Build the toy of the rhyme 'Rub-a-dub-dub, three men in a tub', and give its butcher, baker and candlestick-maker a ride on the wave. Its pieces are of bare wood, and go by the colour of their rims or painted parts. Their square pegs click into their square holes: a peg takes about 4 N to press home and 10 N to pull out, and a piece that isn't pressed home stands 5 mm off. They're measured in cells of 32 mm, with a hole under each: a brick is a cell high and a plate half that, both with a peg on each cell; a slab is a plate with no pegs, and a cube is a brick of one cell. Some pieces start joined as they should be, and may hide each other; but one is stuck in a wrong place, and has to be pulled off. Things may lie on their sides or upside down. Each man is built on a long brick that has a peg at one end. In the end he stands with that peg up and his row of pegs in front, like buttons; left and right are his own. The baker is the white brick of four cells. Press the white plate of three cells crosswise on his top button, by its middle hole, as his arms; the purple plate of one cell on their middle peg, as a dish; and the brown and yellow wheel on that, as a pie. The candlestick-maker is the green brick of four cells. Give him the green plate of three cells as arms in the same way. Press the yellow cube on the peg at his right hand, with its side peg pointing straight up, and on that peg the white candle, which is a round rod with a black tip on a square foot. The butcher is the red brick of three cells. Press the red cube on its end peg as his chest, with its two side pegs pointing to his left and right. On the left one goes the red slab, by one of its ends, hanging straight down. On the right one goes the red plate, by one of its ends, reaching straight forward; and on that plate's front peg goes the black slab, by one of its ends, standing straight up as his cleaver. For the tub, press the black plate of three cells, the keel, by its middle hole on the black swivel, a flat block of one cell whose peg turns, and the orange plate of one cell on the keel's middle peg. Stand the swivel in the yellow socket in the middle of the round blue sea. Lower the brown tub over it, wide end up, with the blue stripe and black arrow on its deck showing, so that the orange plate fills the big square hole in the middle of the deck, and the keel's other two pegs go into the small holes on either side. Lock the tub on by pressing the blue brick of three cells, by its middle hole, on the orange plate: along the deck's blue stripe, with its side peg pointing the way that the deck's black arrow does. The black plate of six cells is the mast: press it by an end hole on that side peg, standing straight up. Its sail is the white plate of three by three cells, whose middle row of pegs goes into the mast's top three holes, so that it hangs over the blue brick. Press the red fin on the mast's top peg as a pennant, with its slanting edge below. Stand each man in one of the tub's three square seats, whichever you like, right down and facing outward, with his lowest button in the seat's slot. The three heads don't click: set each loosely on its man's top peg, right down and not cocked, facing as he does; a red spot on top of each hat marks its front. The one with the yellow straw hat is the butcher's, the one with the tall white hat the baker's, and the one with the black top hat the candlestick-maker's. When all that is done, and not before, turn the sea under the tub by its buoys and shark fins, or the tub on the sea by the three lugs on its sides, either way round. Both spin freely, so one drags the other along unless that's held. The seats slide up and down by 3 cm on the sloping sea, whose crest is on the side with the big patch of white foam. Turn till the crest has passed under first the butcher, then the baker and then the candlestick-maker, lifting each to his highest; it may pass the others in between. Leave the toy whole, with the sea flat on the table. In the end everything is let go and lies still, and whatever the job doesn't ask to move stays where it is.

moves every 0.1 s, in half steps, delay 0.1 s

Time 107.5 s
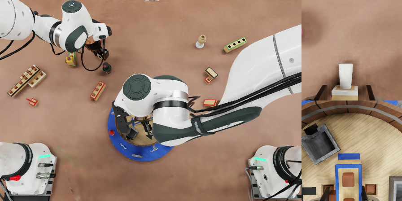C570 R490688295500600500465500594043e592560284 L430712390503600505586500450055e390567309

R504510498 L500500502500500498460
R504506498 L500500502500500498460
R502502500500500500490 L500500502500500498462
R502502500500500500524 L498502500500500498468
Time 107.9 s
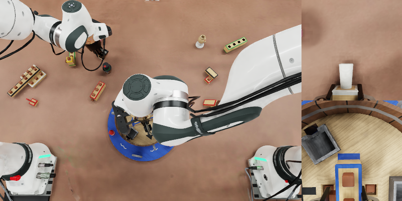C570 R490688295500600500465500594043e592560284 L430712390503600505586500450031e390567309

R502502500500500500524 L500502500500500500468
R502502500500500500524 L500502500500500500468
R502502500500500500517
R500502500500500500505
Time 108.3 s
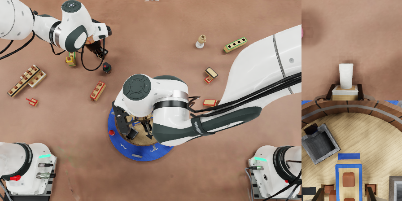C570 R490688295500600500465500594064e592560284 L430712390503600505587500450031e390567309

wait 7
L500494500
L500488500
R500492500 L500476500
R500486500 L500462500
R500476500 L500456500
R500466500 L498456496
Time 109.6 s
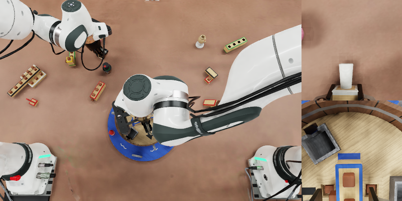C570 R490689295500600500465500594066e592560284 L430711390503600505587500450031e390567309

R500456500 L498462494
R502450500 L496472494
R506450498 L496480492
R512452498 L496484492
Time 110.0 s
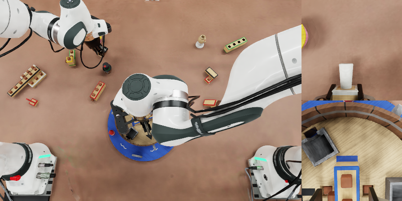C570 R489686296499600502465498594066e592560283 L431708391503600505587500450031e389565308

R514454496 L496484492
R516456498496500496500 L496484492
R516456498496500496500 L496486492
R516460498496498496500 L496488492
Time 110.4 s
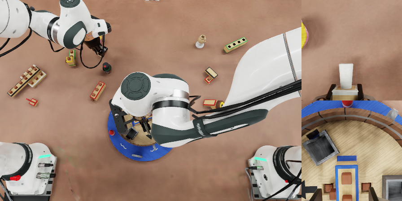C570 R488683295498600502466497594066e593558282 L431707391503600505587500450031e389565307

R516466498496498496500 L496492494
R516472496494498496500 L498498492
R516476496494498496500 L498502494
R516476498494498496500 L498504496
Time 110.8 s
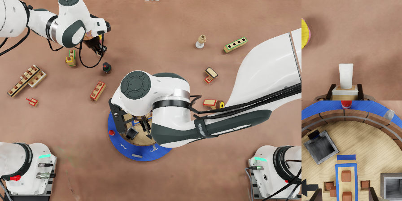C570 R488681296498600503467497594066e594557281 L430706390503600505587500450031e389564306

R516476498494496496500
R512478500496496496500
R508484500 L502500504
R504492498 L502500504
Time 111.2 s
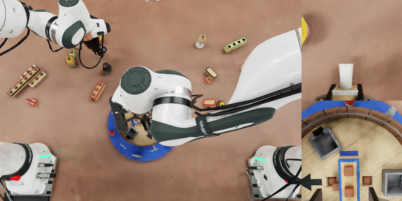C570 R490679295500600500466500594066e595557280 L430706389503600504587500450031e389564306

L502500504
L502500504
R500504500 L502500504
R500504500 L502500504
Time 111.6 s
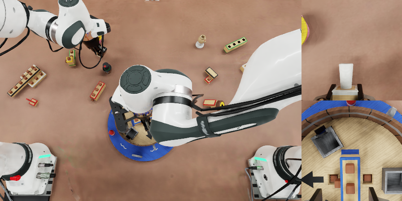C570 R490678295500600500465500594066e596556280 L430706389503600504587500450031e389564306

R500504500 L502500504
R500504500
R500504500
R500504500
R500504500
R500504500
R500496502 L500492502
R500486506 L500482502
R507476526494504502500 L514464496504500500490
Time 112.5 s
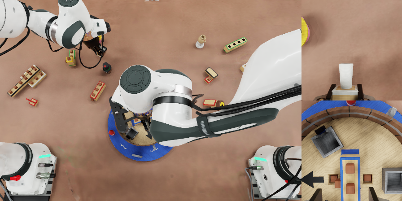C570 R490678295500600500465500594066e596556280 L430706390503600505587500450031e389564306

R511464546490506504500 L528446489508502500490
R520454584480512510489 L559436471518502500490
R528450611474516515489 L585432454526502501490
R535450633462522521489 L603434440536500501490
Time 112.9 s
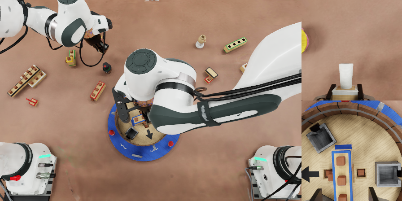C570 R492675301497600492469507595061e599556282 L436699390505599510586501449031e389561302

R537454643454528523500 L609438434542500501490
R535456645447530525500 L597446438544500501490
R527460643441532527500 L585452444542502501490
R515466640437532531500 L571458455538502499490
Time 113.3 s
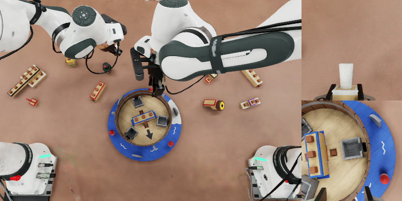C570 R501668323484595472481525595055e607556289 L454691382505595531585513449031e394557292

R509472642433534533500 L565462463536500499490
R505476644435532533500 L565462469536500499490
R507478648437532531500 L569462471538500499490
R505480638447526527500 L575458470540502499490
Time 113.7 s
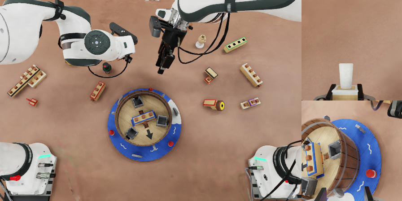C570 R507662344464578449491551585055e615565304 L465686375506588548584522451031e399555283

R503484628454522523500 L582454476542500499490
R496488606466516517500 L594446476546500501490
R492492588474512511500 L610440476552500501490
R485500560482508506500 L614440478550500501490
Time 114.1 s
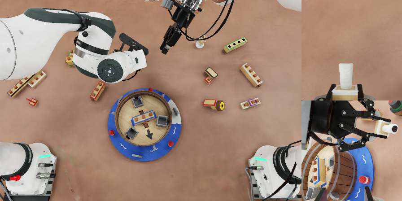C570 R510659362449561439492567574055e620579318 L477681367507577563584529454031e403555276

R481508538486508500500 L616444480546500501490
R470520511490506496500 L602456488538502501490
R462530489492504494500 L588468496532502499490
R462532481494502492500 L566480507524500500490
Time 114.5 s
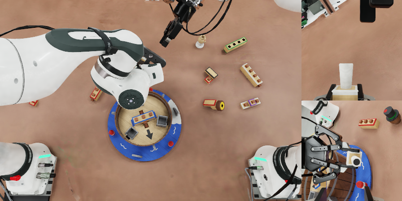C570 R510659368445555437491570570055e619586322 L492672360508564576583538460031e407555270

R466532483496504492500 L548486513520500500490
R474528493496506492500 L534492517514498500490
R482526500496508492500 L524494520512498500490
R488524504496508492500 L518494518510498500490
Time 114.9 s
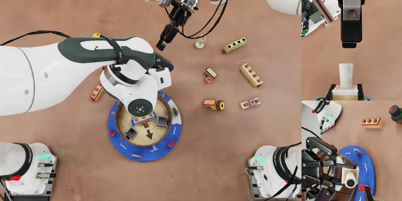C570 R506660365446554436489571569055e618587322 L498670359508560579583540461031e410557268

R488522504498508492500 L514496516510498500490
R488522504498508492500 L514498516510498500490
R488520504498508492500 L514498516510498500490
R490520502498506494500 L514498512508500500490
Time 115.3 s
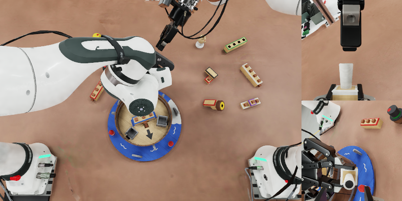C570 R506661365446555436491572569055e617587322 L498670360508559580584540462031e411557268

R494516500 L512500508506500500490
R498510498 L508500504
L502498504
L498498502
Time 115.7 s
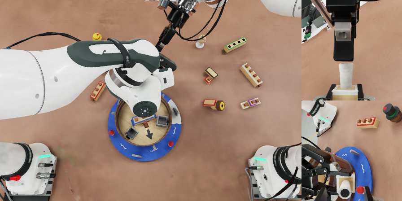C570 R504664365445555437494573568055e617588323 L500670361508557582584541464031e413559268

R504498502 L496496502
R504498500 L494496500
R504498500 L496498500
R504498500 L496498498
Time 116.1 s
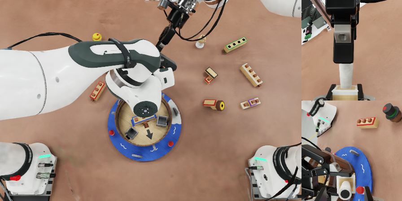C570 R504664365445555437494573568055e617588323 L500670361507556582584541464031e414559268

R504498500 L498498498
R504498500 L498498496
R504498500 L498498496
R504498500 L498498496
R498504496 L498498496
R494512490500496500500 L498498496
R486520480 L498498496
R481526474 L498498496
R477528472 L498498496
R480524478 L496500498
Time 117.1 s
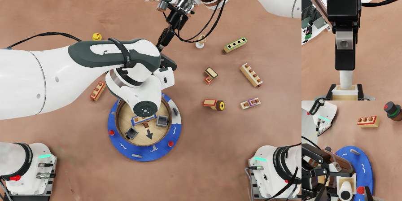C570 R503665363446555436494573568055e616588322 L500670362507556582584541464031e414559268

R482520482 L496500498
R484518484 L496502498
R484518484 L496502498
R486516486
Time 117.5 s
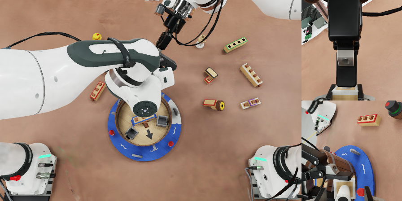C570 R502667361447555436494573568055e615588322 L500670361508556582584541464031e413559268

R484514486
R484514484
R486512488
R488510490
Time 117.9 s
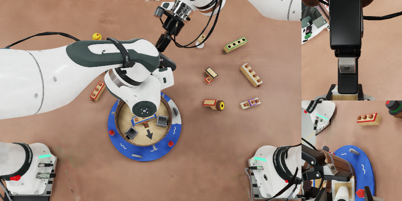C570 R500669360447556436495573568055e615588322 L500670361508557582584541464031e413559268

R490506492
R490504494
R490504496
R492504496
R492502498
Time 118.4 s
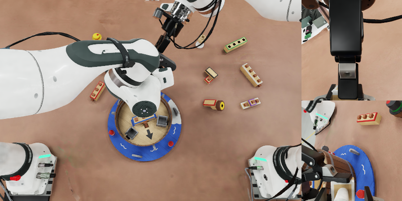C570 R500669359447556436495573568055e615588322 L500670361508557582584541464031e413559268

R494502498
R496502500
hold
hold
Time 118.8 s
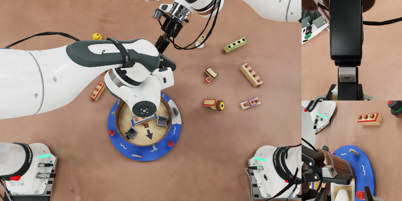C570 R499670358447556436493572569055e614588322 L500670361508557582584541464031e413559268

hold
R498496502
R498494502
R500494504
R500496504
R500496504
R500496504
hold
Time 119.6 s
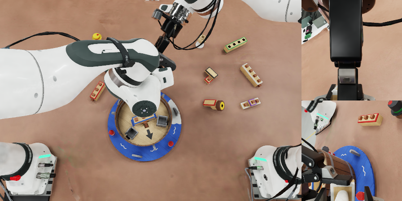C570 R499670358447555436493572569055e614589322 L500670361508557582584541464031e413559268

hold
hold
hold
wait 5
R502498498500500498460
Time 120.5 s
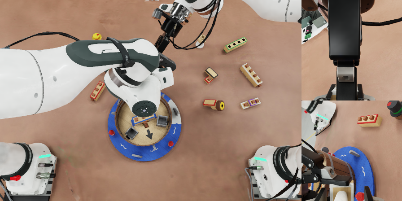C570 R499670359446555436493573569055e614589322 L500670361508557582584541464031e413559268

R502498498500500498460
R502498498500500498460
R502500498500500498462
R504504500502500498469 L504498498
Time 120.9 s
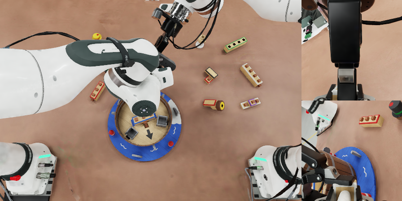C570 R499669358446554436493573568031e614589322 L499670361507557582584541464031e413559268

R504504500502500498469 L504498498
R504504500502500498469 L504498498
R502504500 L504498498
R504504500 L504498498
R502504500 L504498498
R502504500 L504498498
R502504500 L504498498
R502504500 L504498498
R502504500 L504498498
R502504500 L504498498
R502504500 L504498498
R502504500 L504498498
R502504500 L504498500
R502504502
R502504502
R502504502
R500504502
R500504502
R500504502
R500504502
R500504502
R500504502
R500504502
R500504502 L500500500502500500523
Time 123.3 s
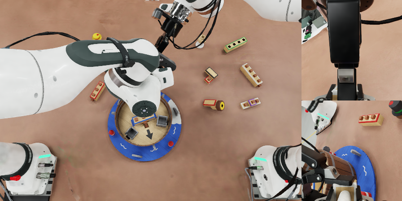C570 R499669358447555436493573568031e614588322 L500670361508557582584541464031e413559268

R500504502 L500500500502500500523
R500504502 L500500500502500500523
L498502502500500500517
R496490492 L484512502
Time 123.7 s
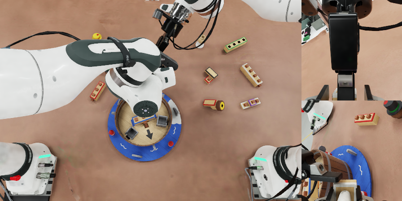C570 R500671360447557437495572570031e614588322 L502668361509556582584540463052e413559268

R494486492 L478516502
R494486492 L478516502
R494486492 L480514502
R496488494 L486510504
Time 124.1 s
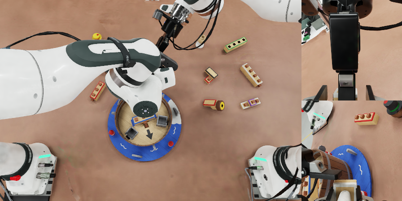C570 R499671359447557437495572570031e614588322 L501669361509557582584541463055e413559268

R498490496 L494504502
R500492500
R500494502
R500494504
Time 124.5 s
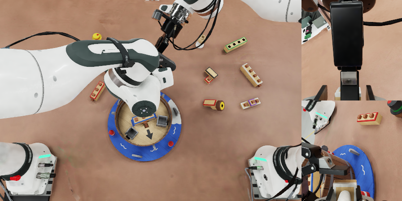C570 R499670358447556436494572569031e614588322 L499670361508557582583541464055e413559268

R498496504
L502494494
L502490488
L502486480
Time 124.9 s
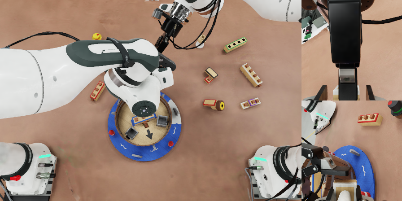C570 R499669358447556436493572569031e614588322 L499670361508557582583541463055e413559268

L499480472
L497470458
L493462448
L489464448
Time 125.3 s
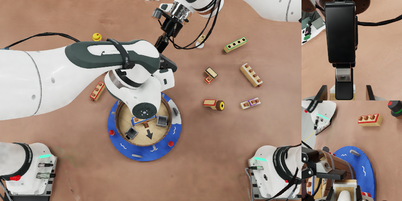C570 R499669358447556436493572569031e614588322 L501669359508556582583541463055e412558267

L485468454
L481472460
L479476464
L465464467496490498500
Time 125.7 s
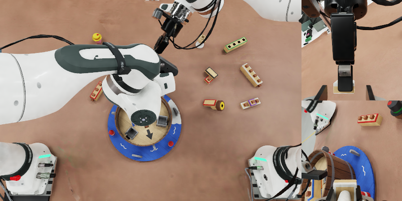C570 R499669359447556436493572569031e614588322 L501664354510555583583541463055e408555266

L453450467494484496500
L424436480490472488500
L402428492484464484500
L370436509480452476500
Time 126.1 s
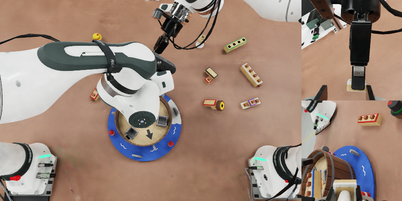C570 R499670358447556436493572569031e614588322 L496658353505555583587538469055e402552265

L348450519475444473500
L334470525473436467500
L330484526473430463500
L336494521473426461500
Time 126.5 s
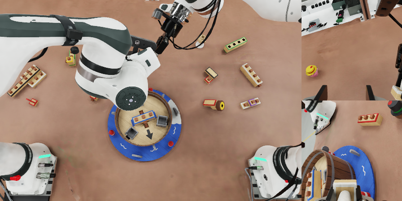C570 R499670358447556436493572569031e614588322 L473649360489563577597522496055e388547267

L346498517473426459500
L356500515473424459500
L362500513475424459500
L366502513475424459500
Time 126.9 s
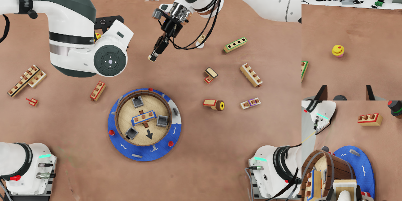C570 R499670358447556436493572569031e614588322 L453649366477573564596507526055e378545268

L370504513475424459500
L372508511475424457500
L376510511475424457500
L378516511475424457500
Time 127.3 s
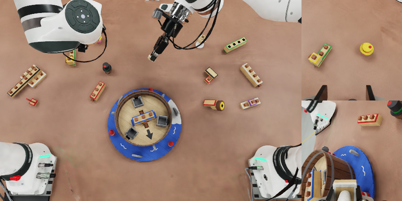C570 R499670359447555436493572569031e614588322 L433650371471584546580494560055e371544269

L382522512475426457500
L386534514477426454500
L390544516479426454500
L408560516481430456500
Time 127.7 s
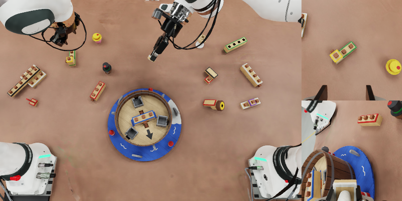C570 R499670359447555436493572569031e614588322 L412654376474593525550491586055e365544270

L424572516483436460500
L448586515485444466500
L464598517487450472500
L474610521488456476500
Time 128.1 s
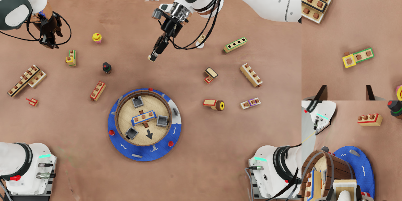C570 R499670359447555436493572569031e614588322 L397664377487599510517492598055e364545272

L478618524490458480500
L479614526492464484500
L477608528494470486500
L485596526496480490500
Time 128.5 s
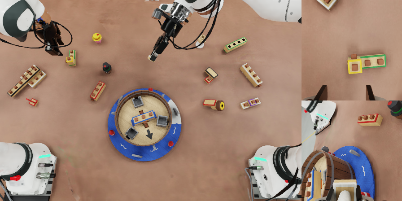C570 R499670359447555436493572569031e614588322 L393679377497600501495498600055e375547279

L492586524498486492500
L502564524500492496500
L508546524
L510526524
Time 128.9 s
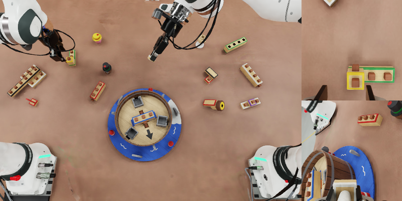C570 R499670359447555436493572569031e614588322 L391691377499600498487501599055e383551286

L510512524
L508506524504500496500
L508502522504500494500
L508504522504500494500
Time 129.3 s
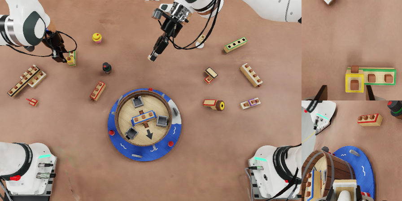C570 R499670359447555436493572569031e614588322 L391693378498600499487501599055e386552288

L504504518
L502506512
L502504506
L502502502
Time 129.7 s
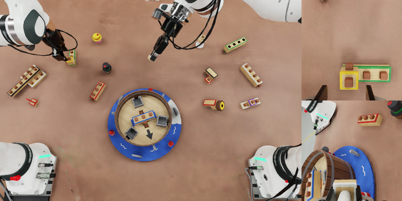C570 R499670359447555436493572569031e614588322 L392694380501600500487500599055e386553289

hold
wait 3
L500506498
L500516498
L500530498
